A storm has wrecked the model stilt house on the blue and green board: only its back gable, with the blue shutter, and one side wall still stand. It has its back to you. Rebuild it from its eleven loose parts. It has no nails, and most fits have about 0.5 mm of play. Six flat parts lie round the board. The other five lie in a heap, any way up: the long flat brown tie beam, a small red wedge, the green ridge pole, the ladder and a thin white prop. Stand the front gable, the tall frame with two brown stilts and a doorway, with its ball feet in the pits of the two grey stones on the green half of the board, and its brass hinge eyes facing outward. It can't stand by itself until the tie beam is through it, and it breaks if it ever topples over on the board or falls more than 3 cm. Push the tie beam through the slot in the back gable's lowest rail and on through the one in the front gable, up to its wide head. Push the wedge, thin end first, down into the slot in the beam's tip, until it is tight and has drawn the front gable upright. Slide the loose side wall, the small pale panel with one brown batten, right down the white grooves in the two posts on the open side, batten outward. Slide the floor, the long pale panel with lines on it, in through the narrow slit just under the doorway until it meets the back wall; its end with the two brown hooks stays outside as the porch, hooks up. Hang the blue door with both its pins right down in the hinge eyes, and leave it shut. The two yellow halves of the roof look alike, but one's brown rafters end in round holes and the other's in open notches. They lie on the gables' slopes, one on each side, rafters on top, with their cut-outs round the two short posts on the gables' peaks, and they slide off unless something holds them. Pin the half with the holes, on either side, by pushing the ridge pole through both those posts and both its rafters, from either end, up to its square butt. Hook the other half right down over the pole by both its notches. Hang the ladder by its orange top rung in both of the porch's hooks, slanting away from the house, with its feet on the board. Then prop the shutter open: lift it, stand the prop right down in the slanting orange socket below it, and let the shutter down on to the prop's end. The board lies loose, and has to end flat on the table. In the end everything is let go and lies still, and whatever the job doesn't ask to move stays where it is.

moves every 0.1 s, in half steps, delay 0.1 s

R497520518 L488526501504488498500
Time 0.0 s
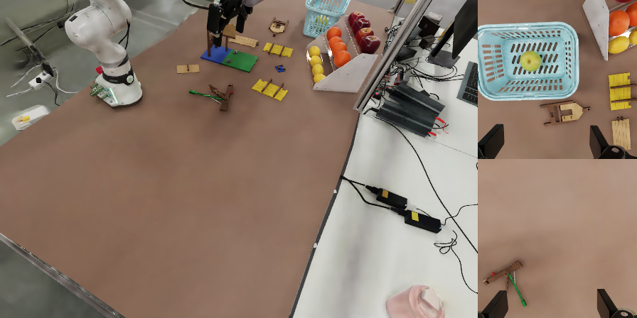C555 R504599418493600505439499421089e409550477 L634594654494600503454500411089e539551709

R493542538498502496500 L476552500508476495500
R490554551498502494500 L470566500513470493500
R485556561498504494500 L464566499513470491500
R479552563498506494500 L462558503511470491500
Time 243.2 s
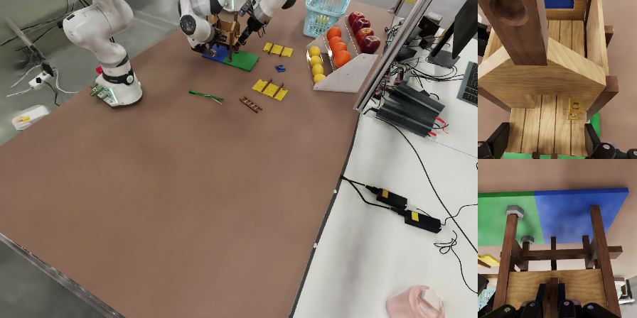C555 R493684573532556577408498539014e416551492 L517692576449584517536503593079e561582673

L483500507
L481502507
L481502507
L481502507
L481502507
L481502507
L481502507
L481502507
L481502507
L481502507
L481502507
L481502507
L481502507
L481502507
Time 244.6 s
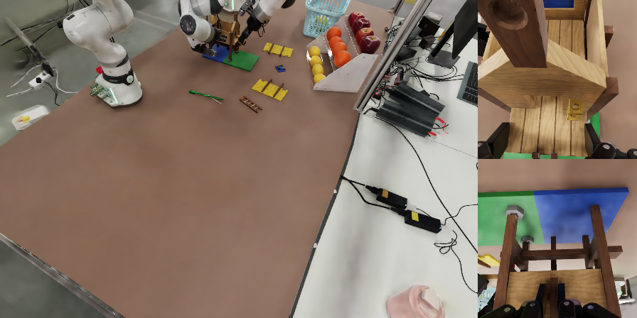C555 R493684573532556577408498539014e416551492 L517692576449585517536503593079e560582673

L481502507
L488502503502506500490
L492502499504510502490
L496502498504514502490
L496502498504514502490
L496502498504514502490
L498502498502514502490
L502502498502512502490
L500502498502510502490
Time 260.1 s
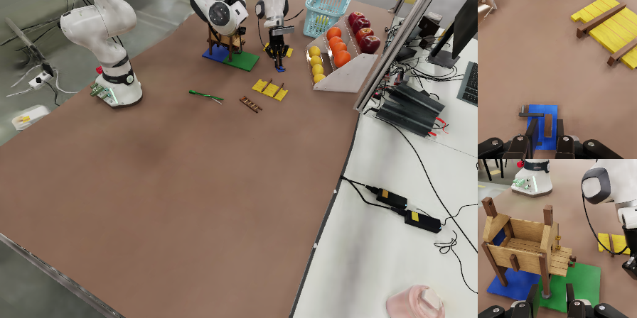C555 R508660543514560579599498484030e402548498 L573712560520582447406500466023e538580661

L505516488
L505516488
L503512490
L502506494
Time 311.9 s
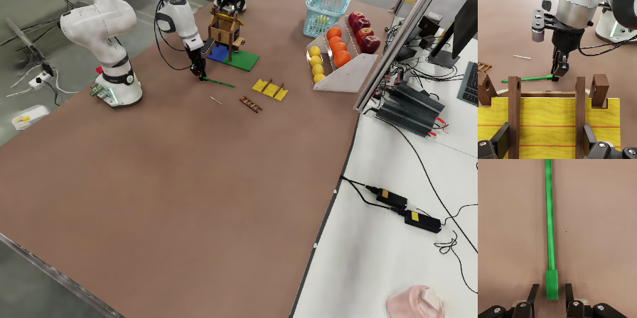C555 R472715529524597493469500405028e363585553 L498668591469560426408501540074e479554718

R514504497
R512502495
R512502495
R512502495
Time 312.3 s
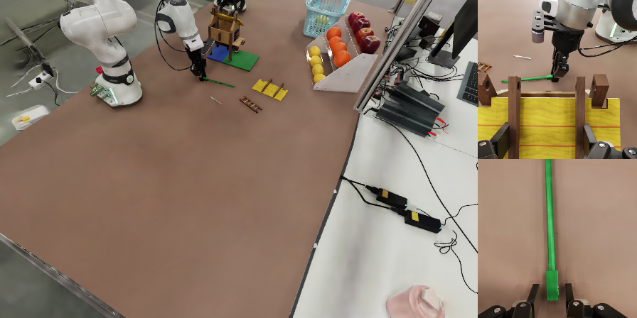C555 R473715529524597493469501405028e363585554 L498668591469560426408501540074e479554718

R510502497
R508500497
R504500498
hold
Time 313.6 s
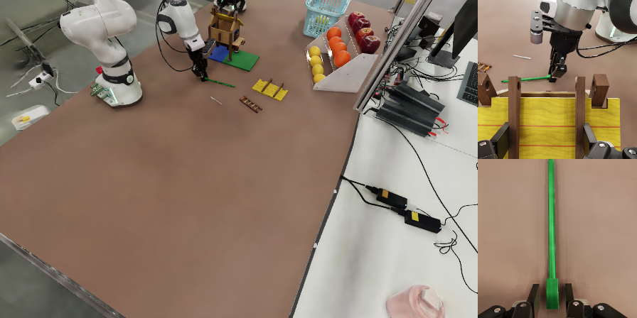C555 R474715528525596491471499404028e363587555 L498668591469560426408501540074e479554718

R498500502502502502472
R498500500500502502475
R500498500500502502485
R500498500500502502488
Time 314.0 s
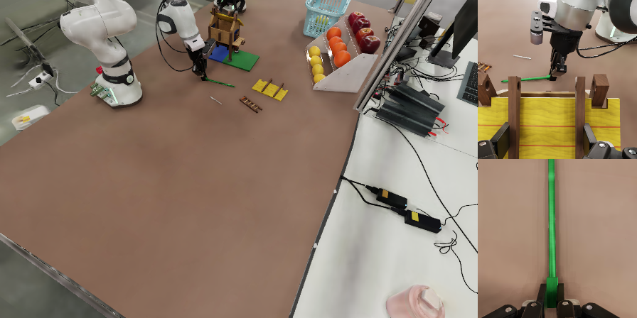C555 R474715528525596492471499404012e363587555 L498668591469560426408501540074e479554718

R500498500500502502488
R500498500500502502488
hold
hold
hold
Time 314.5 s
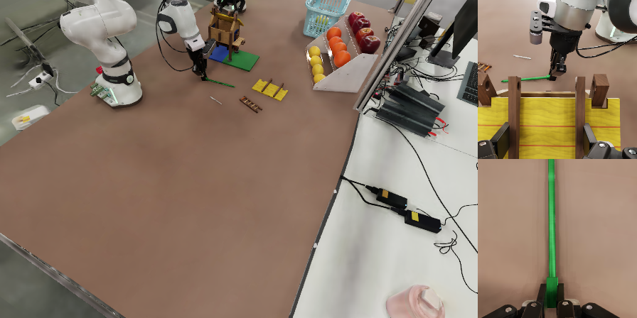C555 R474715528524597492470499405012e363587555 L498668591469560426408501540074e479554718

hold
hold
hold
hold
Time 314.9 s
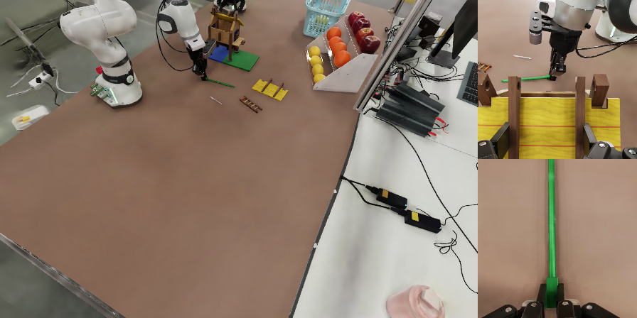C555 R474715528524597491470499405012e363587555 L498668591469560426408501540074e479554718

hold
R496470506
R493440508
R484402525
R467378540502500498490
R448372556502502496490
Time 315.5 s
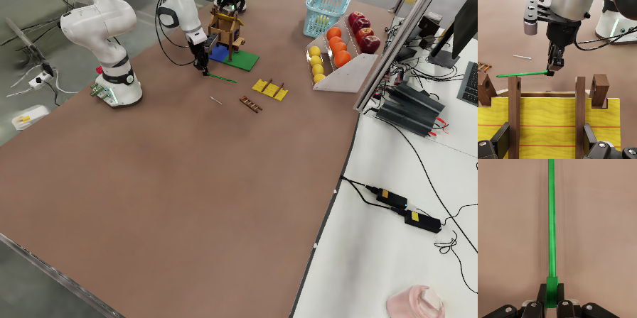C555 R476703531524597491469498405012e358583549 L498668591469560426408501540074e479554718

R435372565
R430378573498502496490
R434378573496504494490
R440380578495504490490
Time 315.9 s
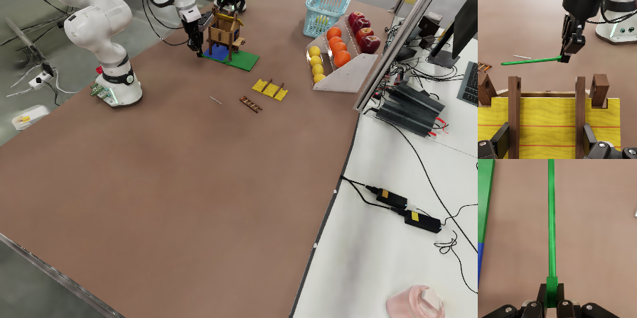C555 R468688541522597493468500405012e344579537 L498668591469560426408501540074e479554718

R442380584495504490490
R441382594495504490490
R438386600497504490490
R436392606497504490490
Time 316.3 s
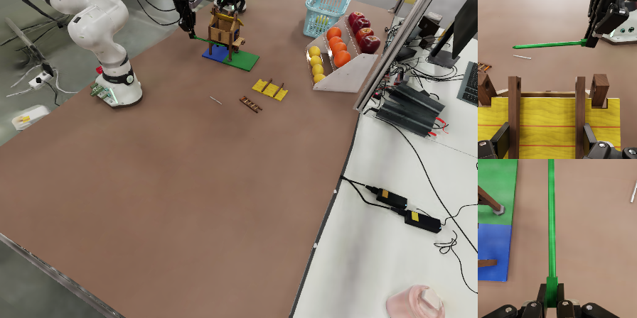C555 R459671554523597491466499406012e330585528 L498668591469560426408501540074e479554718

R434398609497502492490
R436414604496502494490e471530482
R441428594498502494490
R445438586
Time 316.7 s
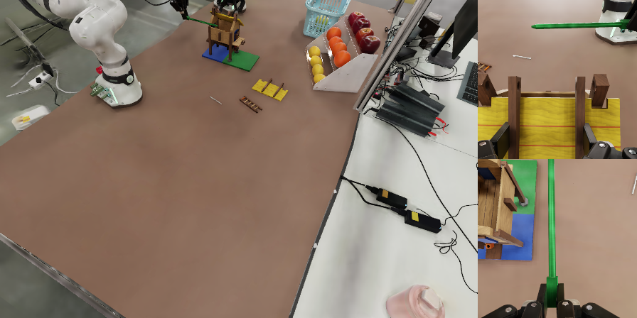C555 R450656570526596489463499407012e325590524 L498668591469560426408501540074e479554718

R457456565
R455460565
R451462571498500498490
R446458580
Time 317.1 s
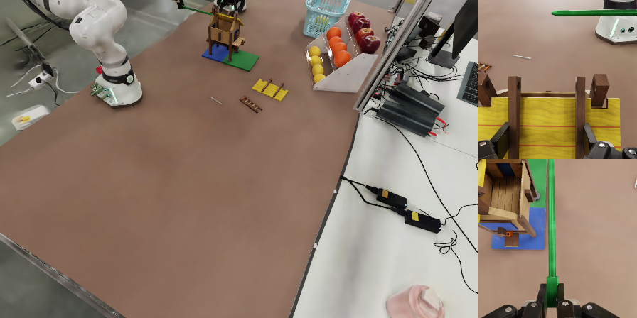C555 R445650579526596489462500407012e324590524 L498668591469560426408501540074e479554718

R453466569
R454470573
R454474577498500498490
R449474588
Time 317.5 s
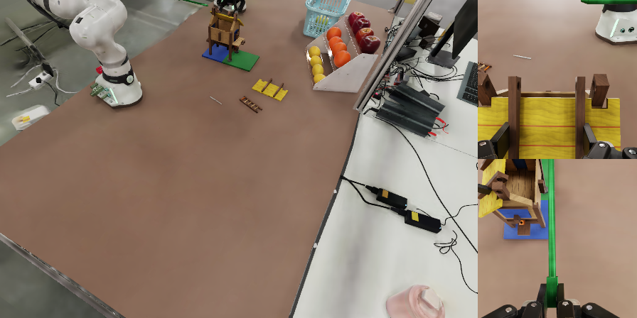C555 R440645587527596489462500408012e324590524 L498668591469560426408501540074e479554718

R458482575
R458490581
R457498587496500500490
R453502599
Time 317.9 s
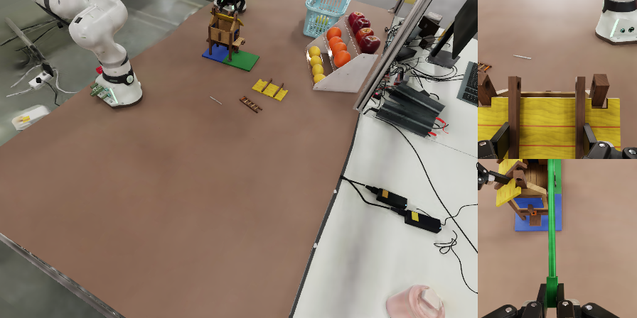C555 R434641598529595488460501408012e326591527 L498668591469560426408501540074e479554718

R458504583
R472530576
R487554571
R493570568
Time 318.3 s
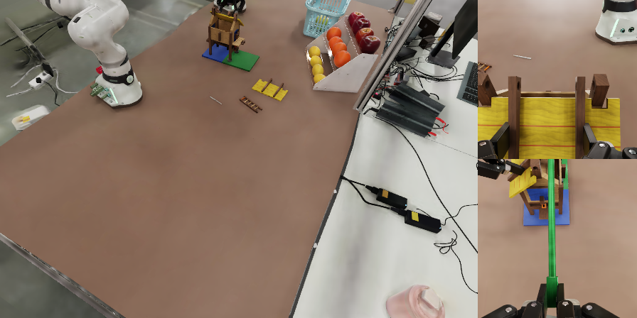C555 R432642606530594486460500409012e327592531 L498668591469560426408501540074e479554718

R506574555
R517566541
R518556531506496500490
R510542527506496500490
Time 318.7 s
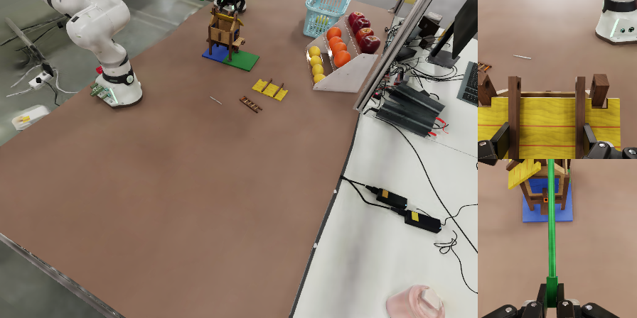C555 R435652609528595484458497409012e330593536 L498668591469560426408501540074e479554718

R508532523506494500490e502500502
R507528519506492500490e500498500
R503524518506492500490
R501524516506492502490
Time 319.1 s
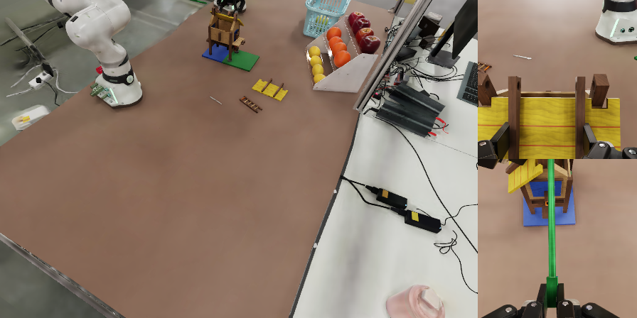C555 R438654609529594484457498410012e331594537 L498668591469560426408501540074e479554718

R501524516506490502490
R501524518506490502490
R503524516506490502490
R503524516506490502490
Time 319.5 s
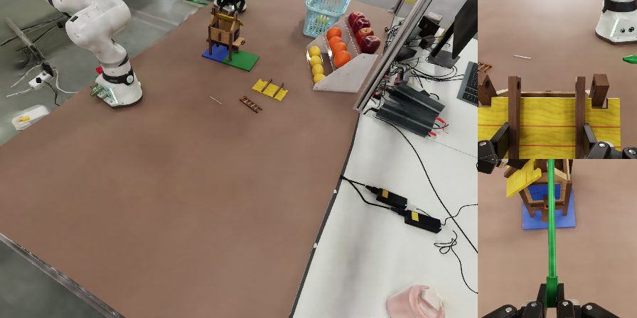C555 R440655608529594484456498410012e332594538 L498668591469560426408501540074e479554718

R499522518506488504490
R499522520506488504490
R496522522506488504490
R494520524506488502490
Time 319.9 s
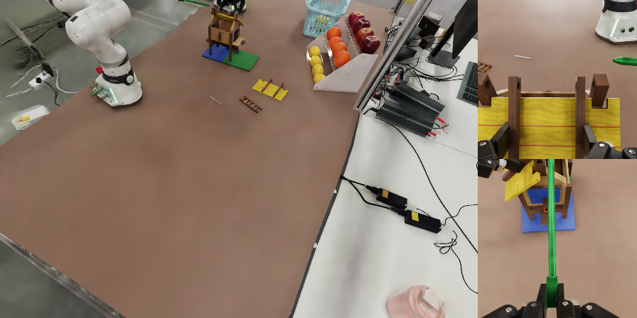C555 R442656607529594483456498410012e332594538 L498668591469560426408501540074e479554718

R492520523506488502490
R488518523506488502490
R488518523506488502490
R488518523506488504490
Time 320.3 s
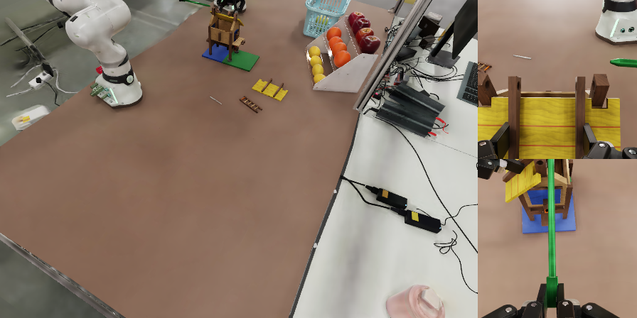C555 R443656607529594484457498410012e332594539 L498668591469560426408501540074e479554718

R489516517504490502490
R491510511502494502490
R494504506
R494500502
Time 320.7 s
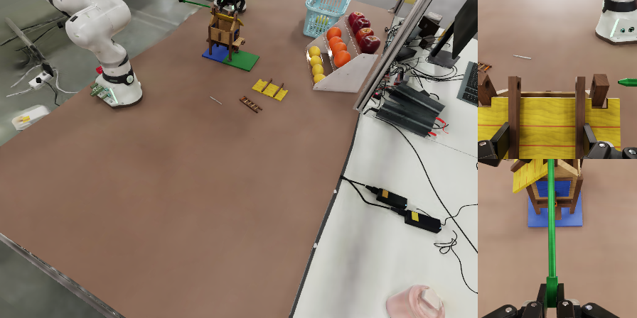C555 R442659610529595487460499408012e332594539 L498668591469560426408501540074e479554718

R496498500
R496498500
hold
hold
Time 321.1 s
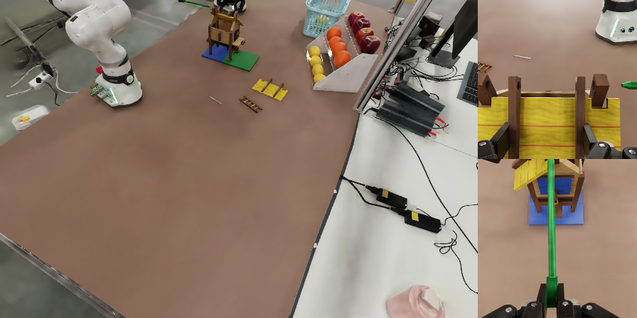C555 R441659610528595487461499408012e332594538 L498668591469560426408501540074e479554718

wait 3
R504498496502502500490
R508498495504502502490
R511496493506502504490
R513496493506502506490
R510496497504500506490
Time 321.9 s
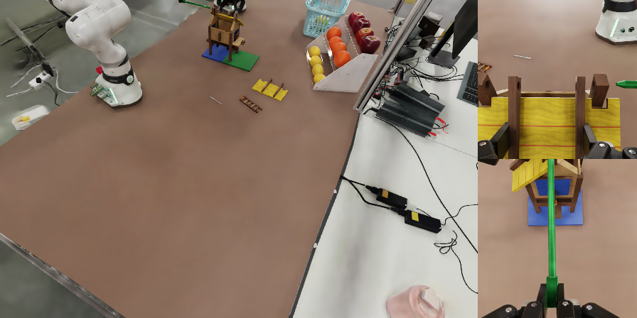C555 R442659609527596488459500409012e333593538 L498668591469560426408501540074e479554718

R508496499
R508498503
R508498503
R508498503
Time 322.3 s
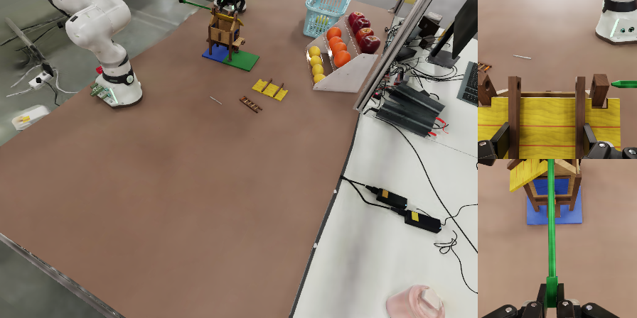C555 R442658608525596489459500409012e333591538 L498668591469560426408501540074e479554718

R508498503
R508498503
R508498503
R506498502
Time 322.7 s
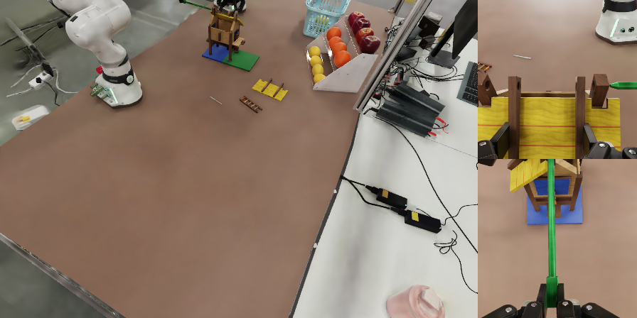C555 R443659608525596489460500408012e334591538 L498668591469560426408501540074e479554718

R502498504
R500498504
R498496504
R498498504
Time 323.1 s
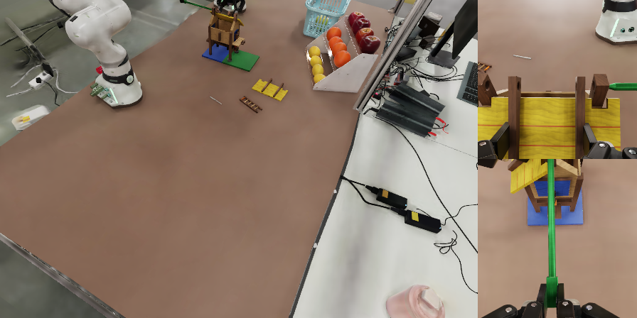C555 R443658608525596489460500408012e334591538 L498668591469560426408501540074e479554718

hold
hold
hold
hold
hold
R498500498
R500500498
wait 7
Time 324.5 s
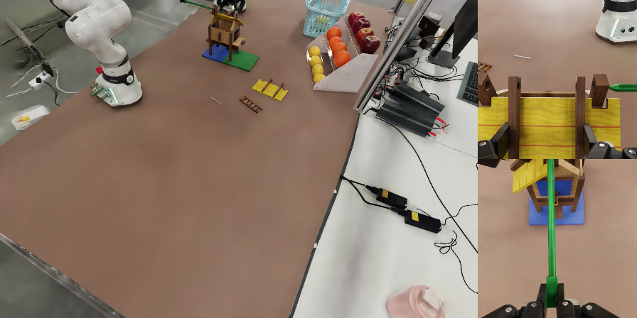C555 R443658609525596489460500408012e334591539 L498668591469560426408501540074e479554718

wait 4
R500500498
R500500496
R502500496
R504500496
R504500494
R504500494
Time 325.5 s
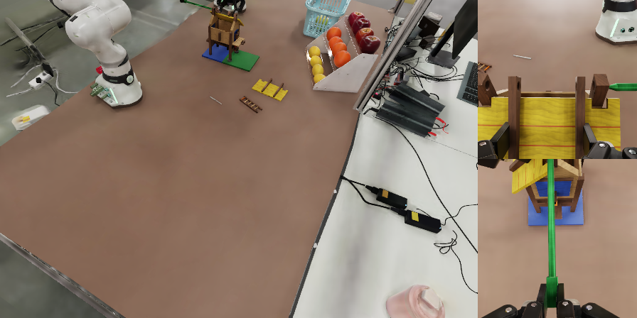C555 R444658608525596489460500408012e334592539 L498668591469560426408501540074e479554718

R506500494
R506500494
R506500494
R504500496
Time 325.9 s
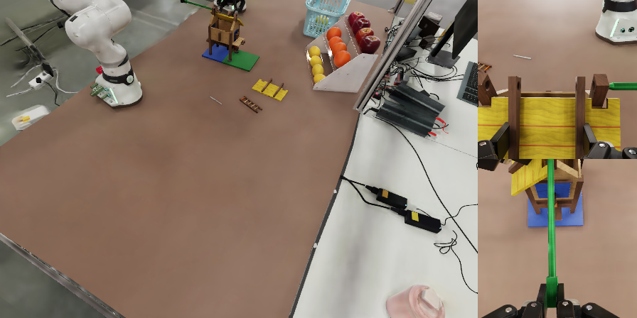C555 R444658608525596489459500409012e334592539 L498668591469560426408501540074e479554718

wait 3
R502500496
R506500496
R508500495
R511500493
R513500493
R513500493
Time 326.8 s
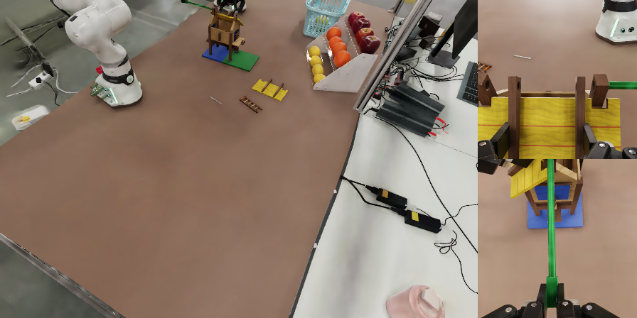C555 R445658608525596489459500409012e335592539 L498668591469560426408501540074e479554718

R513502493
R513502493
R511502493
R510502495
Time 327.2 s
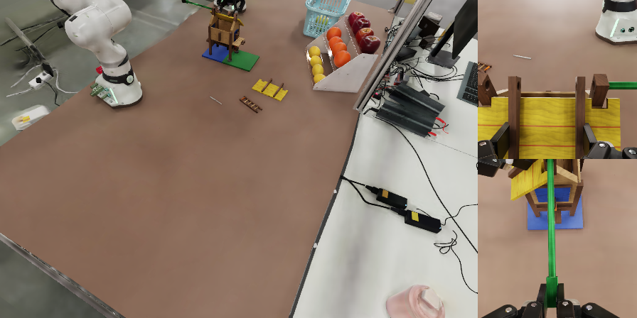C555 R446658607525596489459500409012e335592540 L498668591469560426408501540074e479554718

R508502495
R508502495
R506502494
R506502496
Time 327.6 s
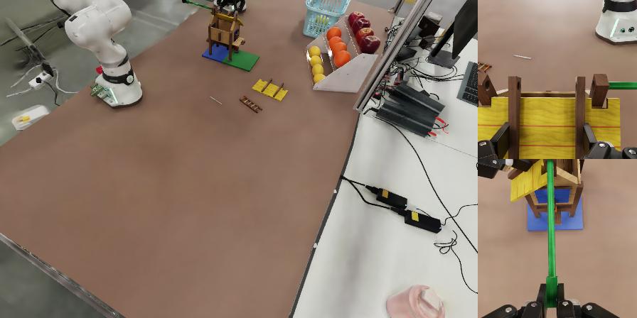C555 R447658607525596489459500409012e335592540 L498668591469560426408501540074e479554718

R504502498
hold
hold
hold
